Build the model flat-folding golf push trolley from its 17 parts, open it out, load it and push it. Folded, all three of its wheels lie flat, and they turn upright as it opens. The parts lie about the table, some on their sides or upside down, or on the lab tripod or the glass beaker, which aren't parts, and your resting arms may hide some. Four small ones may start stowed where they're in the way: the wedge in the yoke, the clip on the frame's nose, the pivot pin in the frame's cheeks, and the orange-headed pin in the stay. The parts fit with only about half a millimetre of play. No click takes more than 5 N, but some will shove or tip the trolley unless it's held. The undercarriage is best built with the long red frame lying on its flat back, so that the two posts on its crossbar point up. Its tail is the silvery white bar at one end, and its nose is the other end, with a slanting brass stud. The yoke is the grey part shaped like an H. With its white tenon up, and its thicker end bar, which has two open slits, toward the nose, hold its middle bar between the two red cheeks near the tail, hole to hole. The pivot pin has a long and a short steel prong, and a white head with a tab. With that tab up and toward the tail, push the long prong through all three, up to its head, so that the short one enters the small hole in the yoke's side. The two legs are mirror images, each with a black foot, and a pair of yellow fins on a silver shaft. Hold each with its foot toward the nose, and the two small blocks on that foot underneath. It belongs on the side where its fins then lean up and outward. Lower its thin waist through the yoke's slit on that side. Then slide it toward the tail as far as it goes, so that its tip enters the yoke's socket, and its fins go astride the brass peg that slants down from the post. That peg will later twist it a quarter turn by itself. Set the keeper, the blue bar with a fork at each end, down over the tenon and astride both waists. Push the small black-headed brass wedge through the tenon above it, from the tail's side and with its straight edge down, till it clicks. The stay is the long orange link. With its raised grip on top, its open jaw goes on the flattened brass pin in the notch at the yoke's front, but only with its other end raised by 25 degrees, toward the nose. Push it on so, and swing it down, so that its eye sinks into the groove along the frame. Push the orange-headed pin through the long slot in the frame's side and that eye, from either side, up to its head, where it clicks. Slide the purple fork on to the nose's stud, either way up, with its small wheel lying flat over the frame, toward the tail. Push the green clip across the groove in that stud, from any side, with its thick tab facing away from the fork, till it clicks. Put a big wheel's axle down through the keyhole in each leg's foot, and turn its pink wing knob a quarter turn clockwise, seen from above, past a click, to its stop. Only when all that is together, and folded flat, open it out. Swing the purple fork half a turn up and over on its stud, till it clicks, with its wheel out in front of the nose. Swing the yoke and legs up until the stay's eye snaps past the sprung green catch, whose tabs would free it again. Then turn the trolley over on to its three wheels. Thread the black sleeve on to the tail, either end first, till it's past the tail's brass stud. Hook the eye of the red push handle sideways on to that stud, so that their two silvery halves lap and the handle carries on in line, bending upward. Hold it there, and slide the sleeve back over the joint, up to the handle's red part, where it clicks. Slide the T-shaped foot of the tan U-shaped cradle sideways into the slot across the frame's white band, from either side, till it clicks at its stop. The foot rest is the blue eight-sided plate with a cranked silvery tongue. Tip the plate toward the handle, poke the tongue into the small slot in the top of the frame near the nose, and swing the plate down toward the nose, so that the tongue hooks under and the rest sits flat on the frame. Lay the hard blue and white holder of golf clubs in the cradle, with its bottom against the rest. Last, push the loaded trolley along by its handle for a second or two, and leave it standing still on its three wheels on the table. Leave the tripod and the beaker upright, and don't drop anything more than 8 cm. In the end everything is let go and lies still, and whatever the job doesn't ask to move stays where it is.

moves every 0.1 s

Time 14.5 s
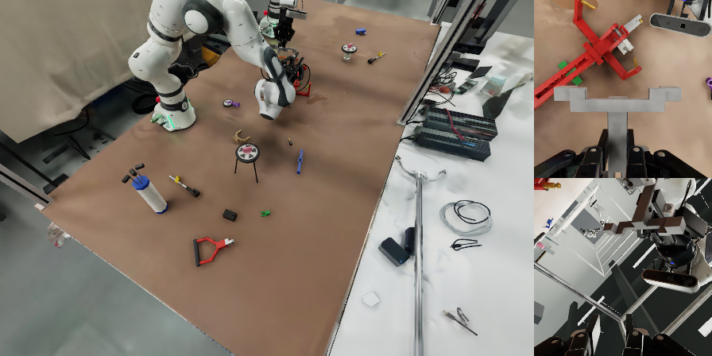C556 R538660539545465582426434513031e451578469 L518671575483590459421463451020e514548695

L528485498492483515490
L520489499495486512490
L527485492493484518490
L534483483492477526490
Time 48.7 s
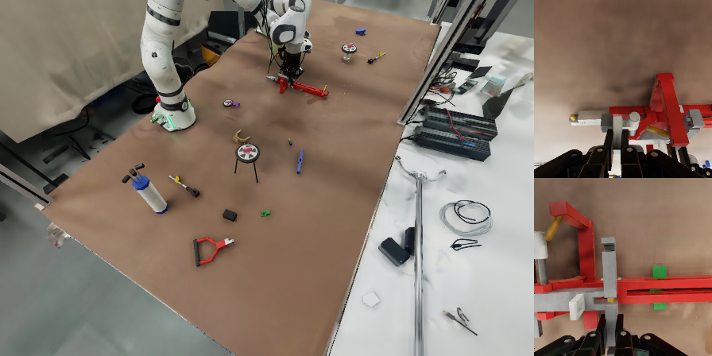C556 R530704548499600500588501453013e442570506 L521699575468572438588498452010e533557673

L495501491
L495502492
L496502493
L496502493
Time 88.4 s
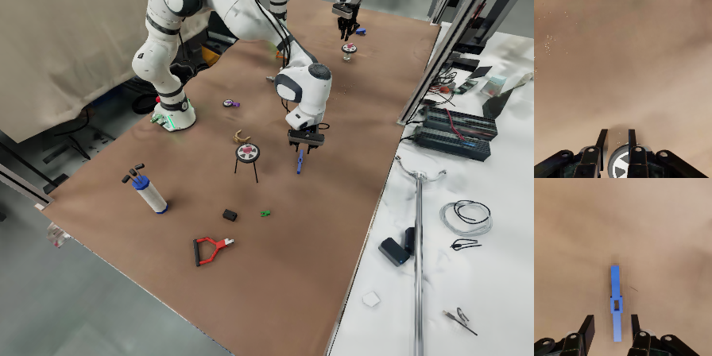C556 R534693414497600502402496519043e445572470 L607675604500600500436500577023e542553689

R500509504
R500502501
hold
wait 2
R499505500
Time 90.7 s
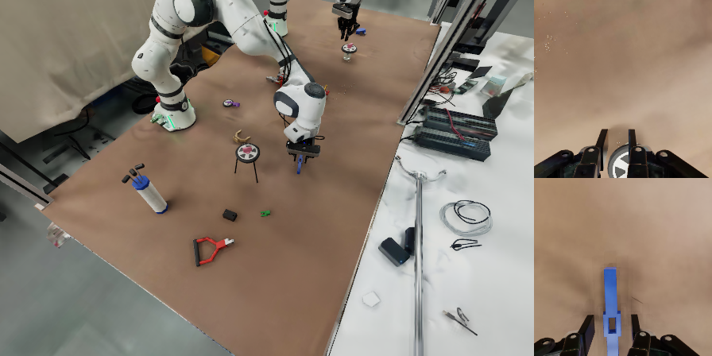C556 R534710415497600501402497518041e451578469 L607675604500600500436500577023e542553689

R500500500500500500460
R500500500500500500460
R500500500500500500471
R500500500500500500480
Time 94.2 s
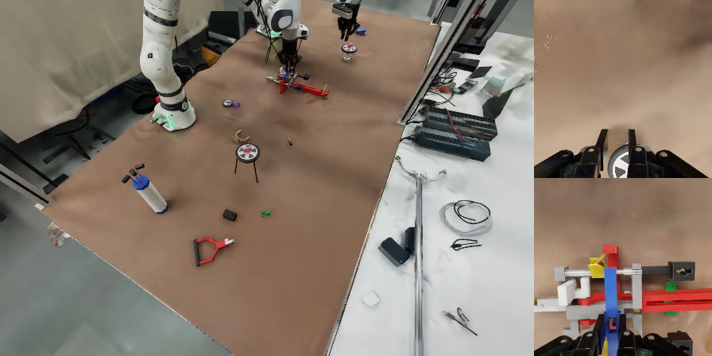C556 R527693558502600499589498455018e439566502 L607675604500600500436500577023e542553689

R501498498
R499499498
hold
hold
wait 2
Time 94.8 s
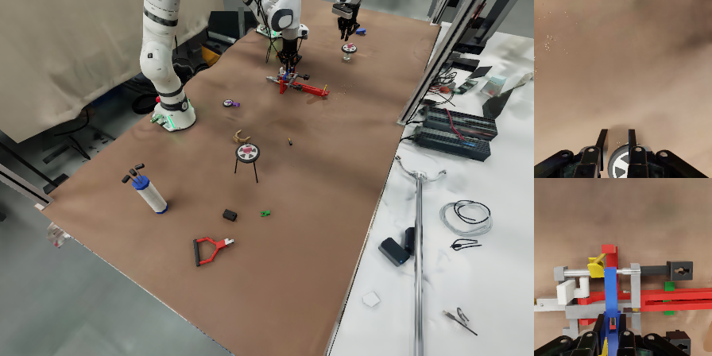C556 R527692558502600499589498455018e439566502 L607675604500600500436500577023e542553689

hold
hold
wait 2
R500500501498500500490
R501501501
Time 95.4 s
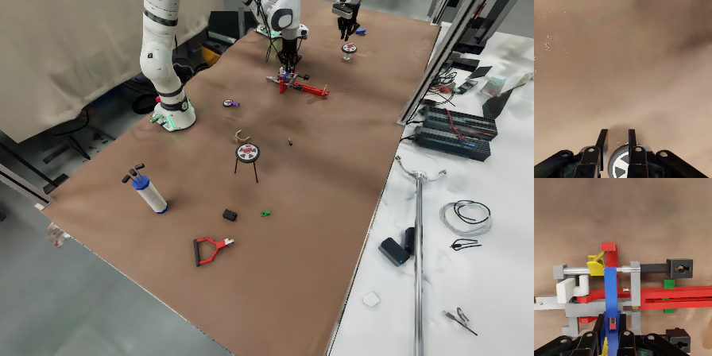C556 R527692558502600497589497455018e439566502 L607675604500600500436500577023e542553689

R501502502
R502506500
R501509499
R501510501
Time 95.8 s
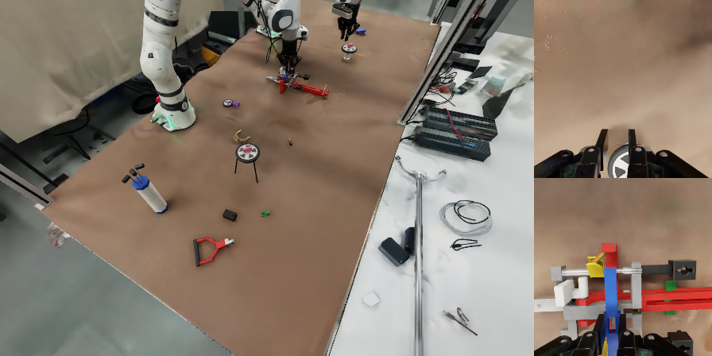C556 R527695558502600497589497455018e440567503 L607675604500600500436500577023e542553689

R501509500
R501506500
R501505500
R501507501
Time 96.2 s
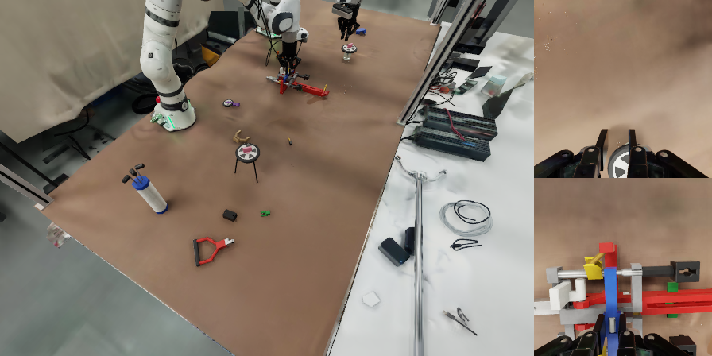C556 R527697558502600497589497455018e441568503 L607675604500600500436500577023e542553689

R501507501
R501507500
R501506500
R501506501
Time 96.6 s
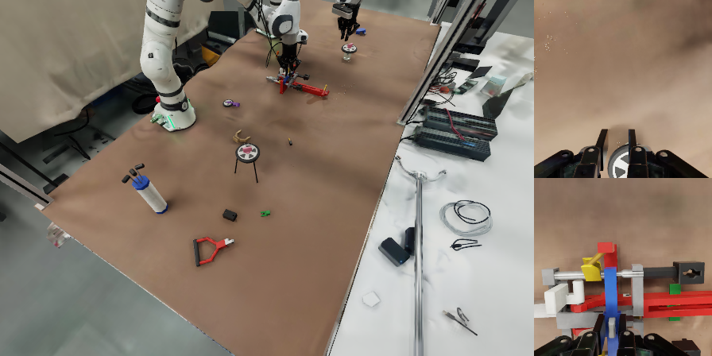C556 R527699558502600497589497455018e442569503 L607675604500600500436500577023e542553689

R501505501
R501502500
hold
hold
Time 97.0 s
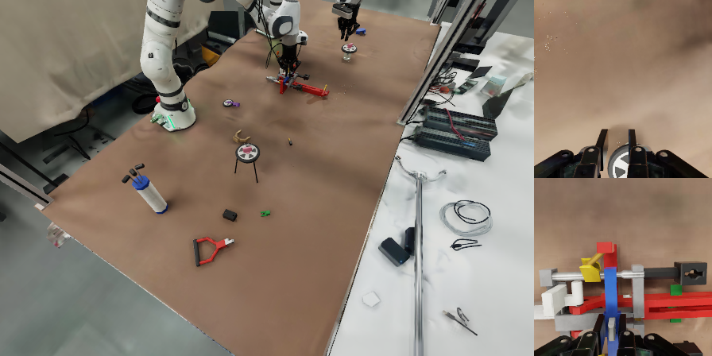C556 R527700558502600497589497455018e442569503 L607675604500600500436500577023e542553689

R501500501501500500514
R501500501501500500511
R500500500500500500511
hold
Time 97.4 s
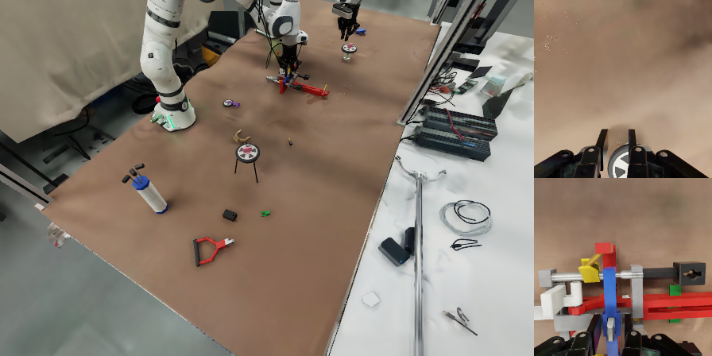C556 R527700558502600497589497455029e442569503 L607675604500600500436500577023e542553689

hold
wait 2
R500492500 L495498501500495502507
R500484501 L491497502500489505507
R499474486500510500500 L479499502501479511505
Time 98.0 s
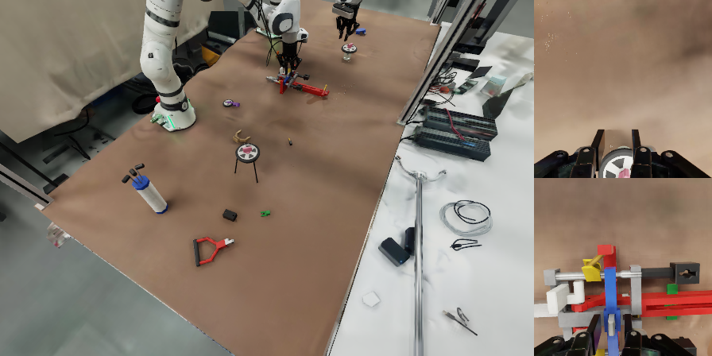C556 R528696557502600497588496452029e440568502 L604674605494600500427495568031e542553689

R497471471501520500500 L471503502502470515500
R497482450501529500500 L465506500504466518500
R495494443501536499500 L464507498505465519500
R496503440500538499500 L464505496507466520500
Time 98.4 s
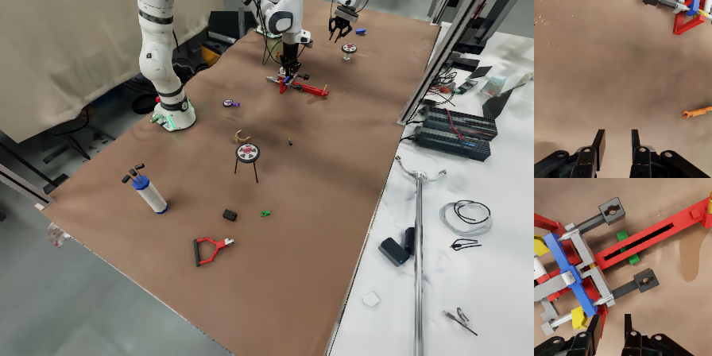C556 R527690536501600497556497417029e433561497 L589677605468595497407469522030e544554688

R497502443501537498500 L463503495508466520500
R497500443501537498500 L464501492509466520500
R498501442501538498500 L465499490510467520500
R497502442500538499500 L465497488512469522500
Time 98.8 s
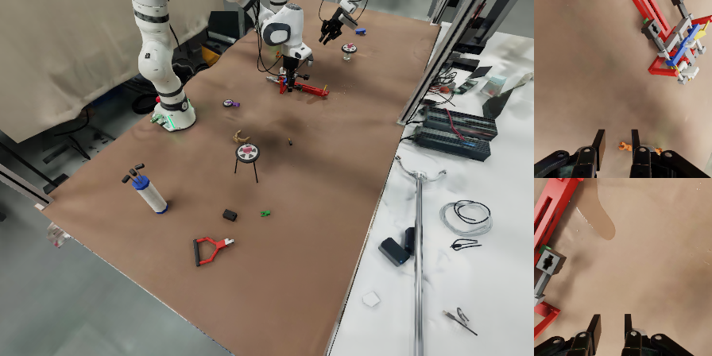C556 R526690511501600497501497400029e428557491 L573677601444582488424443470030e547556687

R498502443500537499500 L466496487513469523500
R498501442500538498500 L470494484514470524500
R497501442501538498500 L472492483515471524500
R497502442501537498500 L474489481516473525500
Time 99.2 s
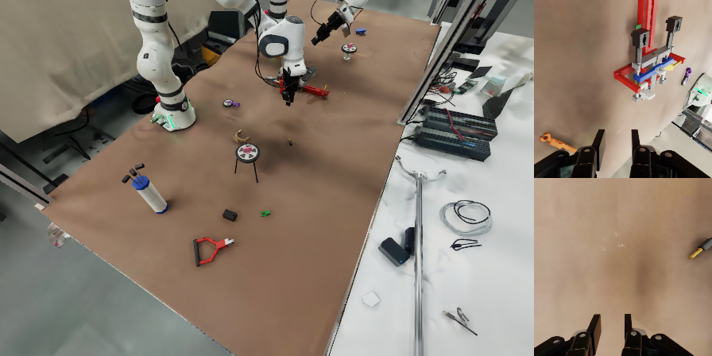C556 R525691485501600497445498416029e427556487 L560674594425562475470435430030e550558685

R498502443500537498500 L476489480516474526500
R499502443500538498500 L480487479516475527500
R499503443500538498500 L484487477517476528500
R500507445501535498500 L488485476517478529500
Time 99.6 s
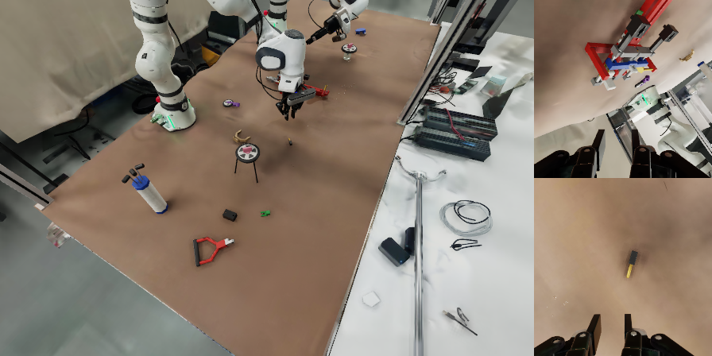C556 R524692460501600496408500460029e428557482 L552668585417537458524455414030e554561683

R500510449501533498500 L490485475517479530500
R501515473500518499500 L496485475516480531500
R502518494499504500500 L499485475516482532500
R503511506 L505486475516484534500
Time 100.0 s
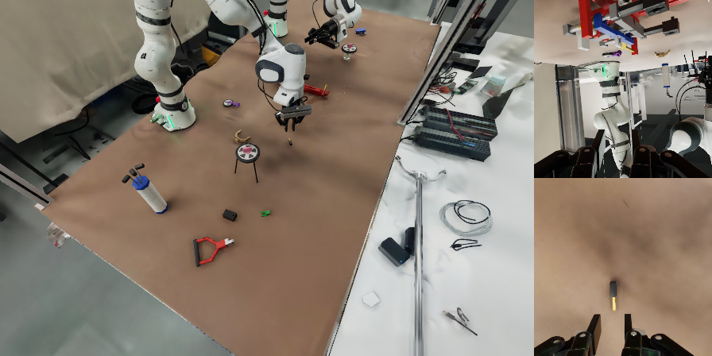C556 R523698450501600496402500482029e432560480 L550663576420514442557493418030e559565681

R502503500 L509487475515485534500
R501497497 L515489476513486535500
L518491478513487536500
L521497478511489536500
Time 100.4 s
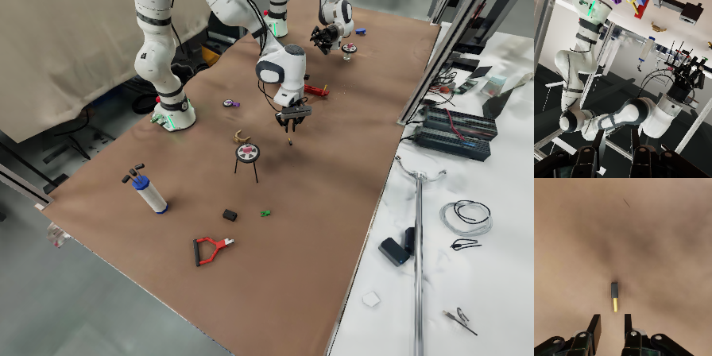C556 R524698450501600496402501482029e433560480 L557658565436485425561549438030e566572679

L523501478509490535500
L510502480505495520500
L496500483501498506500
L494497490
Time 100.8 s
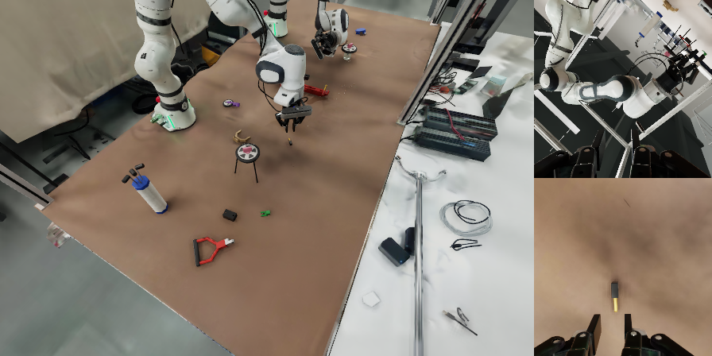C556 R524698450502600496402501482029e433560480 L560658557446474420550566444030e571578676

L498501497
L501502502
hold
hold
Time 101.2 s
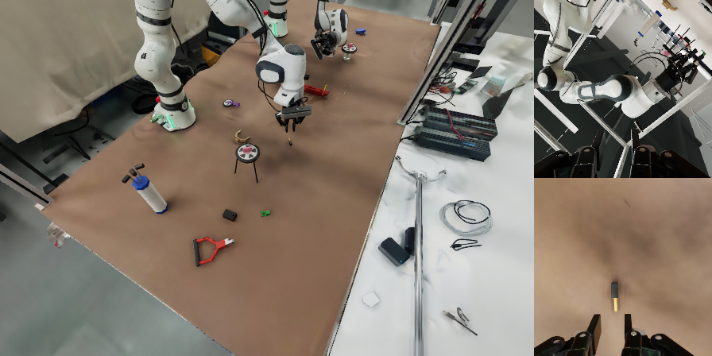C556 R524698450502600496402501482029e433560480 L560658557447474420550567445030e571578676

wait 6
R500505500
R499511500501500499500
R500525500
R501535499500500498500
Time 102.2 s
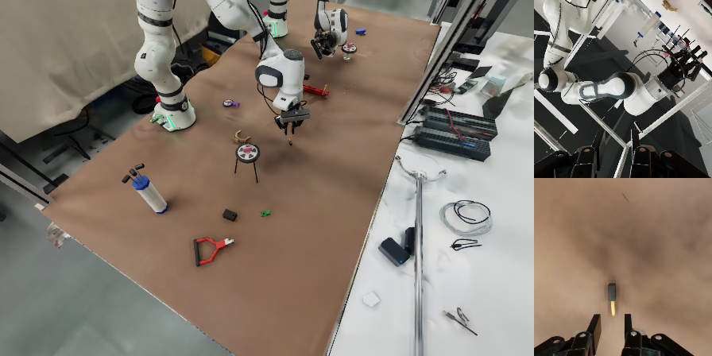C556 R523703450502600497402501482029e435561479 L560658557447474420550567445030e570578676

R503531499
R503521500
R502509500
R502506499
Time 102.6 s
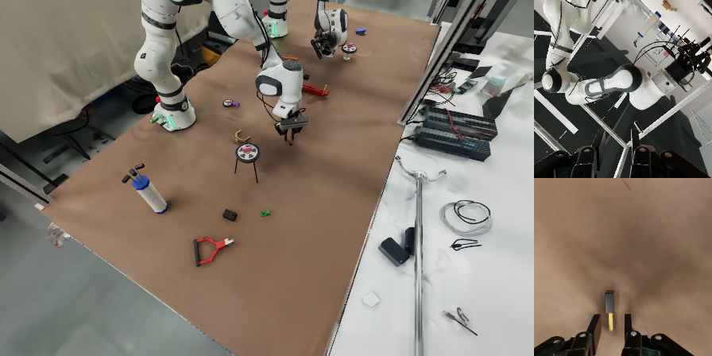C556 R524712450503600496402502482029e440566479 L560658557447474420550567445030e570578676

R502504500
R502502500
hold
hold
hold
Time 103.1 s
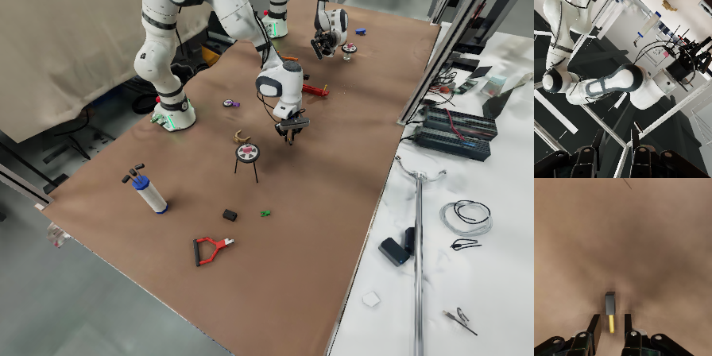C556 R524713450503600496402502482029e441566479 L560658557447474420550567445030e570578676

R501501500500500499471
R500500500500500500471
R499500500500500500474
R499500500500500500484
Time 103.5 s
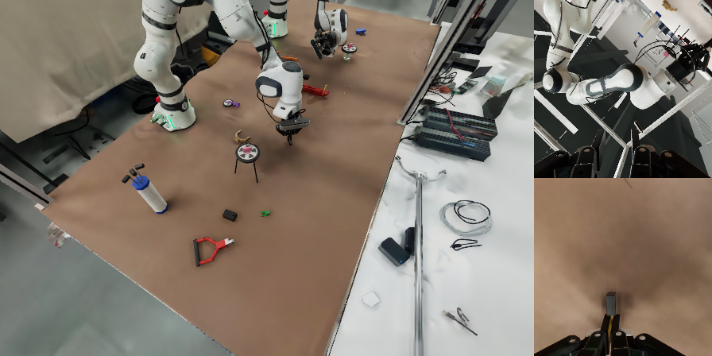C556 R524713450503600496402502482005e441566479 L560658557447474420550567445030e570578676

R500500500500500500494
R500500500500500500495
R500500500500500500495
R500500500500500500495
R500492500
R500485500
R501470511504493499495
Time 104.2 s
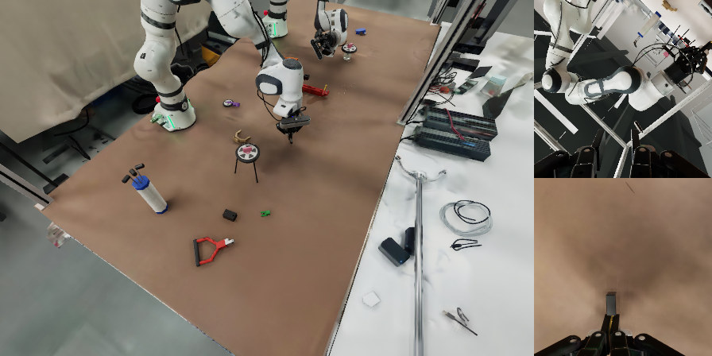C556 R525709450504600497402503480004e438564479 L560658557447474420550567445030e570578676

R503462521507487498495
R507463538512481495495
R509471548514475493495
R512478554514474490495
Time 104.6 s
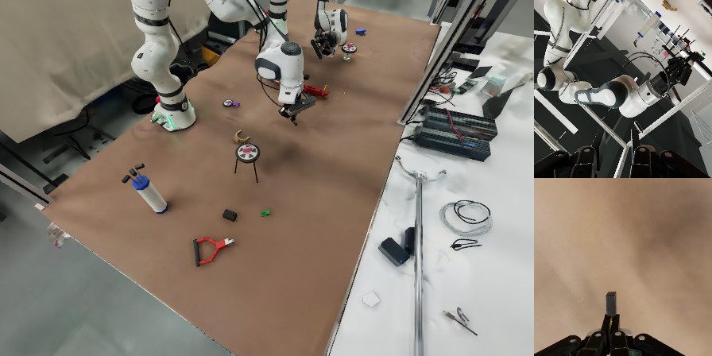C556 R529695467511598515414517452004e429558478 L560658557447474420550567445030e570578676

R512477553513475489495
R511476553513475488495
R511477553513475487495
R513477552512476485495
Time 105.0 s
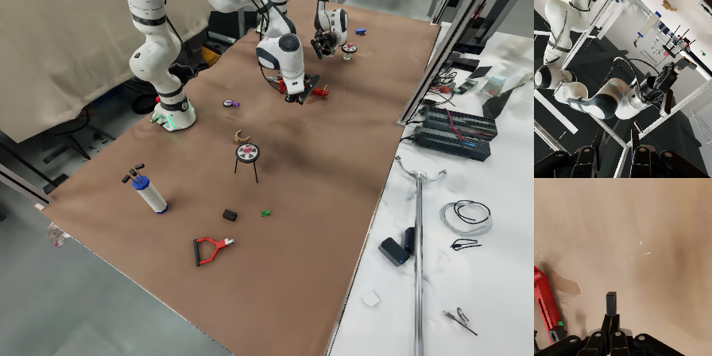C556 R534685490518591538443542429004e426556479 L560658557447474420550567445030e570578676

R513477553512477483495
R513476553511478482495
R513476552511478481495
R513476552510479479495
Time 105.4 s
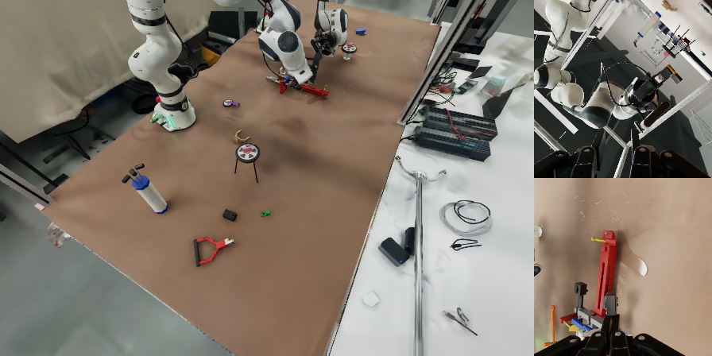C556 R539674513525577559485563424004e426556480 L560658557447474420550567445030e570578676

R513477552511481478495
R513478552510482477495
R514477553509483476495
R514478550508485476495
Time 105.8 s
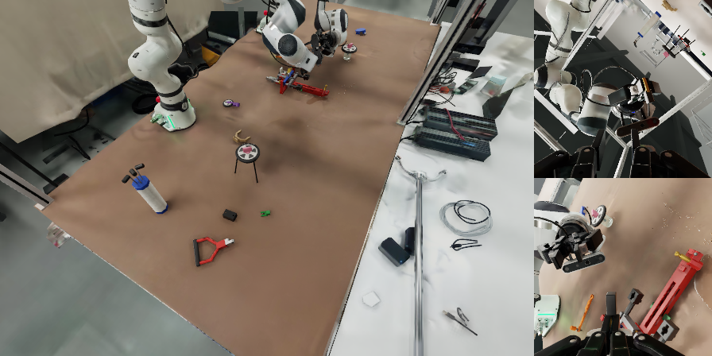C556 R544664535530558575529570434004e428557481 L560658557447474420550567445030e570578676

R512480547508487477495
R510486532506492484495
R507491519504496490495
R502496508501498495495
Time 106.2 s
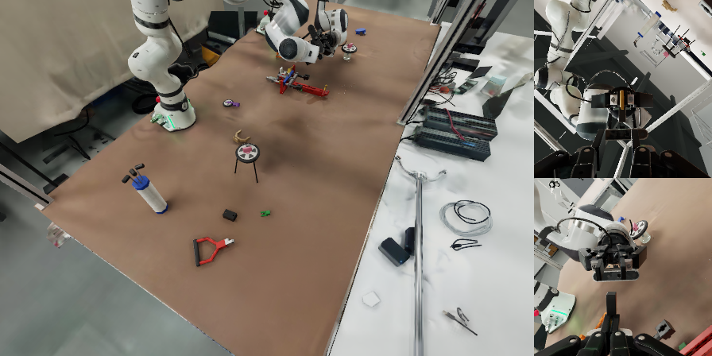C556 R548659547533546582550566443004e431559481 L560658557447474420550567445030e570578676

R501498504
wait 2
L497499497
L494498493
L488495482500498500500
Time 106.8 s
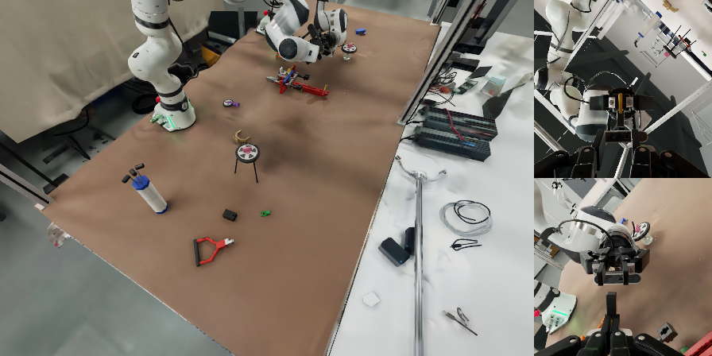C556 R548659548533545583551565444004e431559481 L558657555447474419550567445030e570577675

L484492474
L485493477
L491495483
L498498493
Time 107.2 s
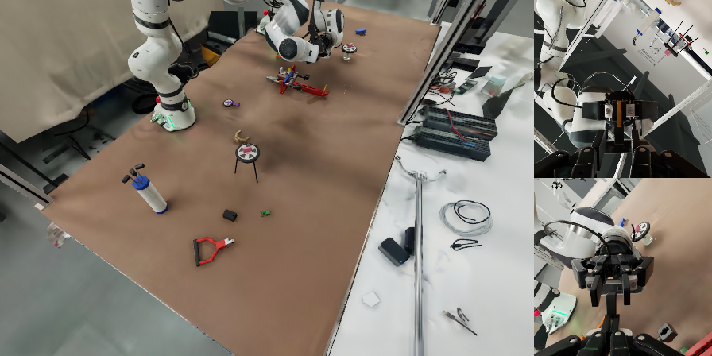C556 R548659548533545583551565444004e431559481 L553655547448475419551567446030e567577672

L498499495
L499500497
hold
hold
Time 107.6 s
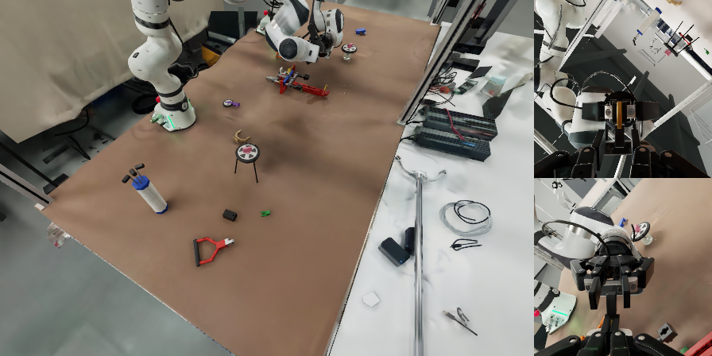C556 R548659548533545583551565444004e431559481 L552654546448475419551567446030e567577672

hold
hold
hold
hold
hold
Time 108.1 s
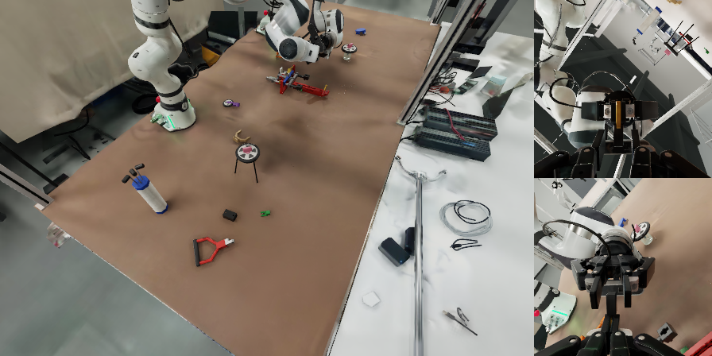C556 R548659548533546583551565444004e431559481 L553655546448474419551567446030e567577672

L500500500500500499470
L500500500500500499470
L500500500500500500472
L500500501500500500482
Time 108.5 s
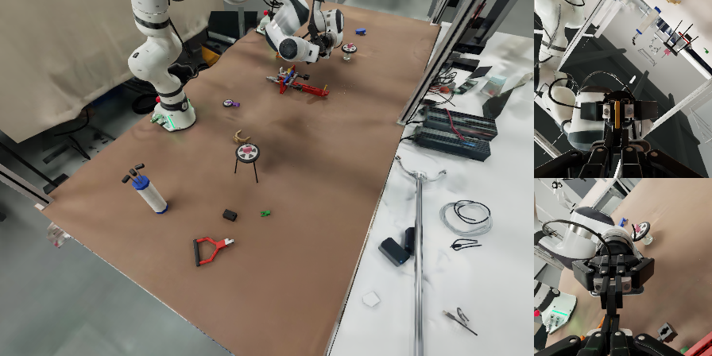C556 R548659548533545583551565444004e431559481 L553655546448474419552566446010e567577672

L500500501500500500490
L500500501500500500491
L500500501500500500491
hold
R500500499500500500514
R500500499500500500511
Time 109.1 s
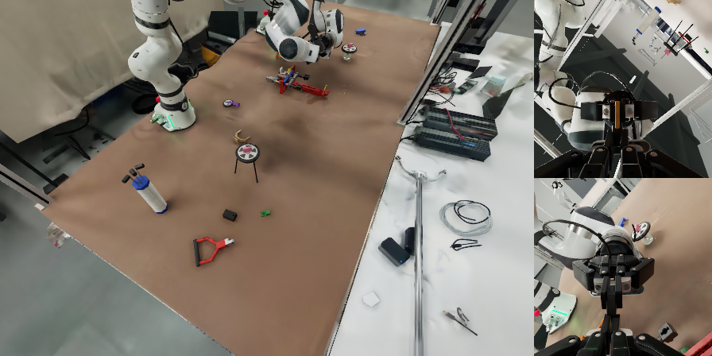C556 R548659548533546583551565444010e431559481 L553655546448474419552566446009e567577672

R500500499500500500511
hold
hold
hold
hold
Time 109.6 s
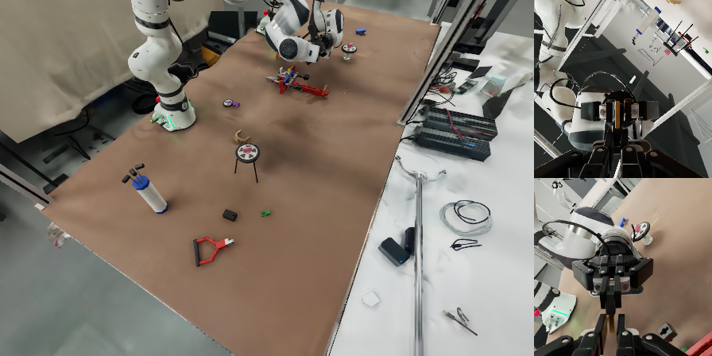C556 R548659548533545583551565444016e431559481 L553655546448474419552566446009e567577672

R497496494500500500524
R494492487500500500524
R481485477499499505520
R470482472498497510511
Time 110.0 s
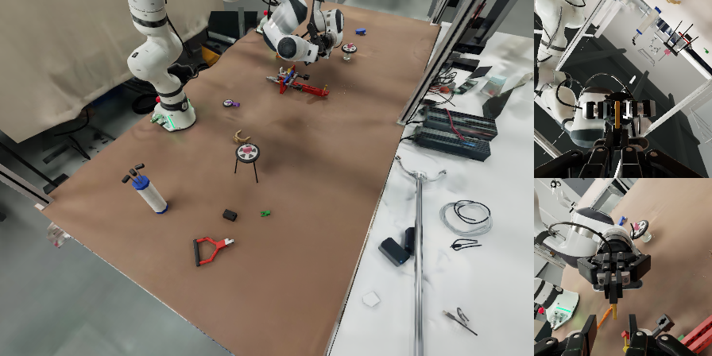C556 R543655541530548583548567444039e427557481 L553655546448474419552566446009e567577672

R459499495493495520500 L503504506
R454520520490495528500 L505508513
R454536532484496530500 L497513516502498485491
R457534522481499528500 L487516513503496469491
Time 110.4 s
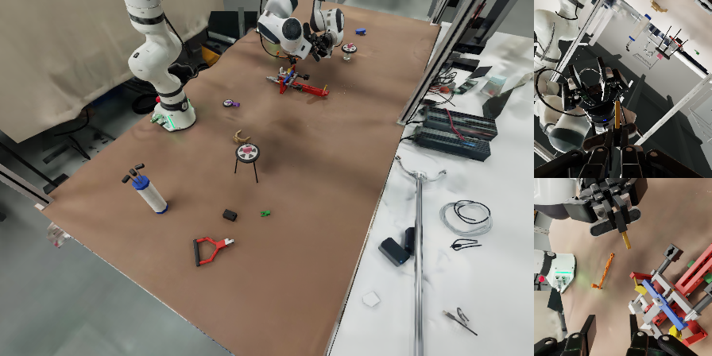C556 R524663548502568574523571434039e422554485 L553659551446483417563558448009e565574674

R456533511476501526500 L478514508506498461491
R453535510473502525500 L476515506506499461491
R456536505468505520500 L480520507505502461491
R461535500466506516500 L479519508505505461491
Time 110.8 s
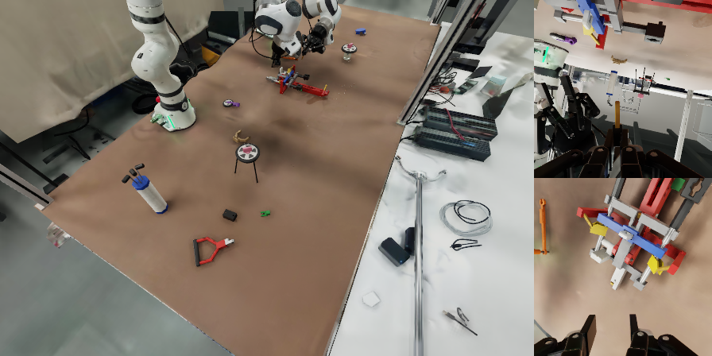C556 R504678551478589541498541409039e423555490 L543666554446522419584515449009e548561678

R480520497479504508500 L488510504504504478491
R485519496477506502500 L488510504504506478491
R484522490470509500500 L486518507504511468491
R483519499475505499500 L487510504505506478491
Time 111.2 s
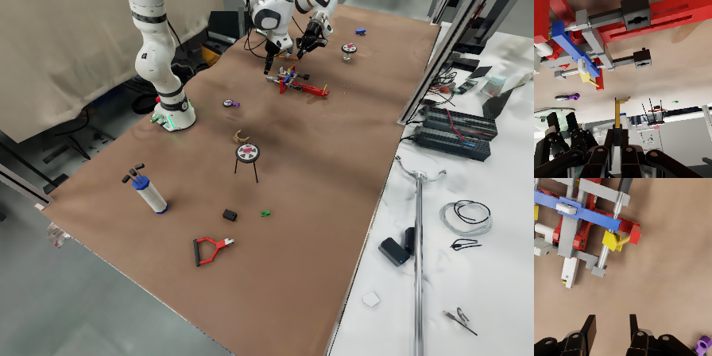C556 R495687550475597507489504401039e424556495 L537671555452547426578486439009e538556679

R491516504477507492500 L483506502505509479491
R500516489474510488500 L488518508506516470491
R495515498478505489500 L490512504506510480491
R498512511482505482500 L484507502506511481491
